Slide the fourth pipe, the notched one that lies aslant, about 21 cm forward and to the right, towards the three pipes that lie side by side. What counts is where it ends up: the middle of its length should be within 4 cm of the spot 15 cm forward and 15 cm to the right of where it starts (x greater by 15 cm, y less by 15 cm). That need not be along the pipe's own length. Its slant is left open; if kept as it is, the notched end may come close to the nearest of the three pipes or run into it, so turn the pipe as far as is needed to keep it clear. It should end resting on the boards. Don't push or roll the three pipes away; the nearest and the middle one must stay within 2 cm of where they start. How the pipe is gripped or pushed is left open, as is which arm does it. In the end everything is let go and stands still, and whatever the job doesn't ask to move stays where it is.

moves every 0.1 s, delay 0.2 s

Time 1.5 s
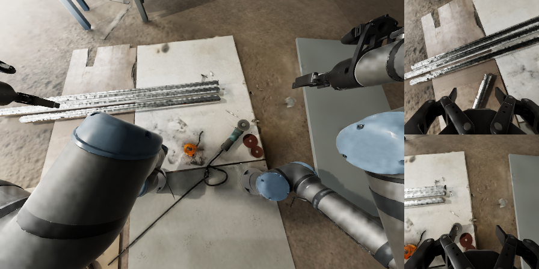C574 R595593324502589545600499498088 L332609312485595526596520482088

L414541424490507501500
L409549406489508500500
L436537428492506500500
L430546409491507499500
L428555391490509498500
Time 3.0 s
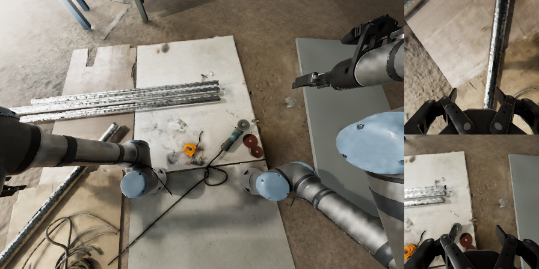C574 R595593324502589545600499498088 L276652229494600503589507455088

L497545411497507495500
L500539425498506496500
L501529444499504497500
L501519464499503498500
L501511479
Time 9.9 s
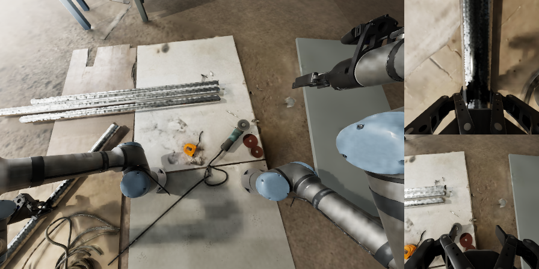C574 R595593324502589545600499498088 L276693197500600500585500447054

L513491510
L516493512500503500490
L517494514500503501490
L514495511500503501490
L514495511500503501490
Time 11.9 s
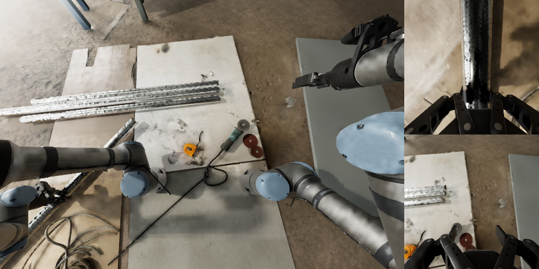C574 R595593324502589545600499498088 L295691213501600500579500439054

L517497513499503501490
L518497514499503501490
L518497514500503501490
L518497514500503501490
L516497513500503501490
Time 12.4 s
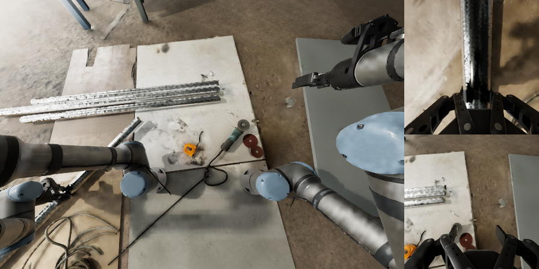C574 R595593324502589545600499498088 L301691217501600500577500436054

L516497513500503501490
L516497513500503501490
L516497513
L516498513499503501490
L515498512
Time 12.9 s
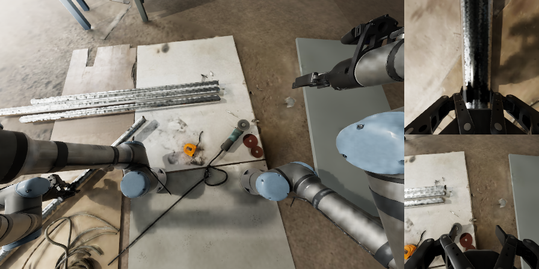C574 R595593324502589545600499498088 L307690221501600501575500434054

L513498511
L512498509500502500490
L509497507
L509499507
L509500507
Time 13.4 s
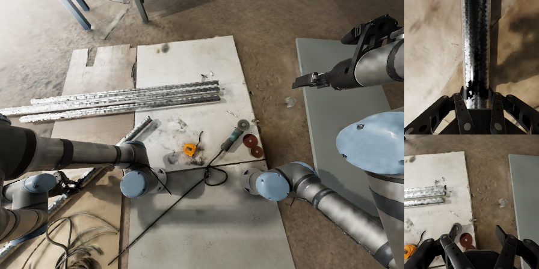C574 R595593324502589545600499498088 L311690225500600500574500432054

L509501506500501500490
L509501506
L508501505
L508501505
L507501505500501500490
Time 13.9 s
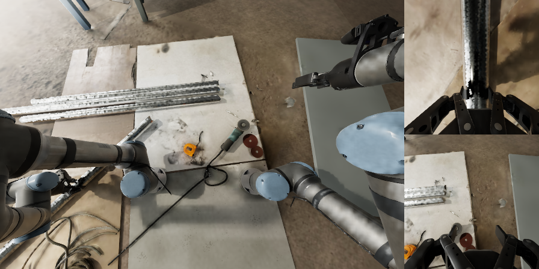C574 R595593324502589545600499498088 L313690227500600500573500432054

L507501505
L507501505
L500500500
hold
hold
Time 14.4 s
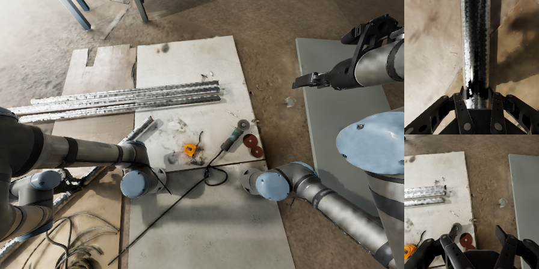C574 R595593324502589545600499498088 L315690228500600500573500431054

hold
L499500499500500500534
L499500499500500500534
L499500499500500500534
L499500499500500500534
L499500499500500500531
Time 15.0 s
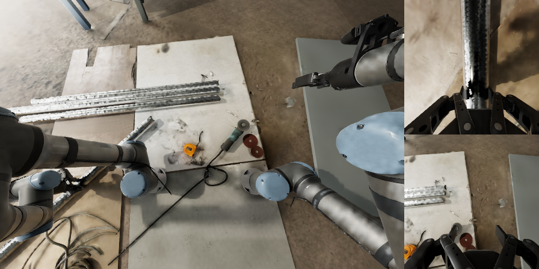C574 R595593324502589545600499498088 L315690228500600500572500431057

L499499499500500500516
L499499499
hold
hold
hold
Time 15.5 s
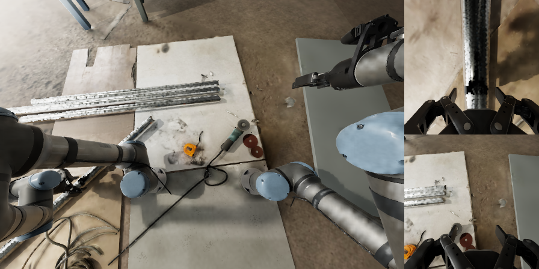C574 R595593324502589545600499498088 L315690228500600500572500431088

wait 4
L500490500
L500480500
L500461500
L500444501
L500431501
L501423501
L501429501
L501438501
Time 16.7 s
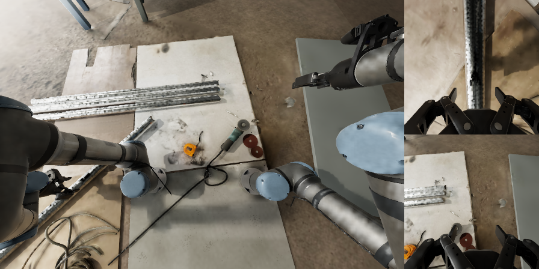C574 R595593324502589545600499498088 L314678228500600500572500431088

L501456501
L501472501
L500485501
L500492500
L500496500
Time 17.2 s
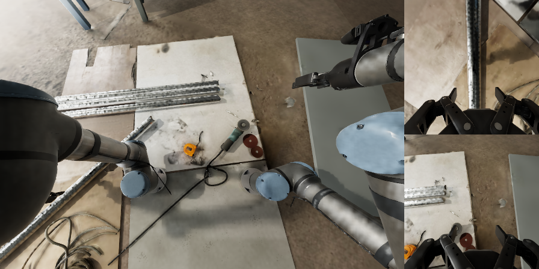C574 R595593324502589545600499498088 L315661228500600500572500431088

hold
hold
hold
hold
hold
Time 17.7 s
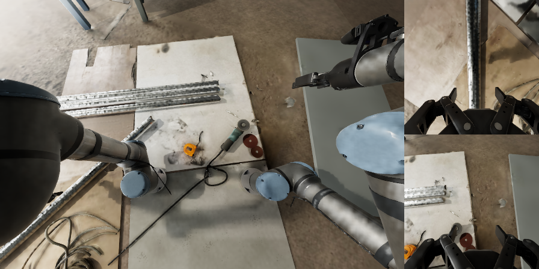C574 R595593324502589545600499498088 L315660228500600500572500431088

hold
hold
hold
hold
hold
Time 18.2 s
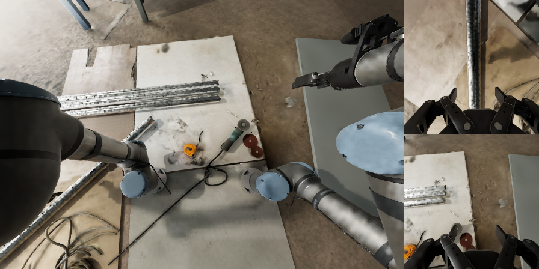C574 R595593324502589545600499498088 L315660228500600500572500431088

hold
hold
hold
hold
hold
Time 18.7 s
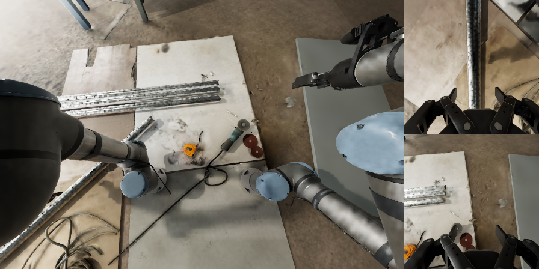C574 R595593324502589545600499498088 L315660228500600500572500431088

done
